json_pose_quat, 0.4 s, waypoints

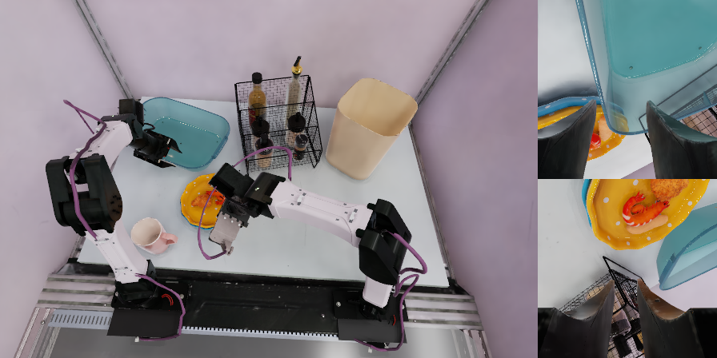R 252 86 144, 27 38 -88, 23 86 45, 19. L 413 310 94, 35 -16 -92, 85 -35 39, 44. Camera -114 -8 864, 51 0 -86, 4 -100 2
{"right": {"position": [0.252, 0.086, 0.144], "rotation": [0.109, 0.146, 0.959, 0.216], "gripper": 0.019}, "left": {"position": [0.413, 0.310, 0.094], "rotation": [0.168, 0.814, 0.547, 0.104], "gripper": 0.044}}

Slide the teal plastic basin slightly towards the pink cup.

{"right": {"gripper": 0.020}, "left": {"position": [0.407, 0.310, 0.071], "rotation": [0.144, 0.812, 0.558, 0.090], "gripper": 0.045}}
